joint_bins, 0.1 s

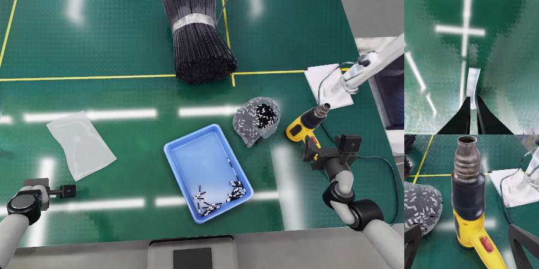R joints -28 76 -49 -97 76 -12 12, 519 -423 200, 91 -7 -40, -8 -100 0, 89. L joints -40 46 -61 -53 -30 16 -52, 428 503 14, -3 41 -91, -100 -8 0, 6. Camera 340 -22 852, 32 -6 -95, -8 -100 3

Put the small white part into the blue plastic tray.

128 128 128 128 128 128 128 254 128 128 128 128 128 128 128 12
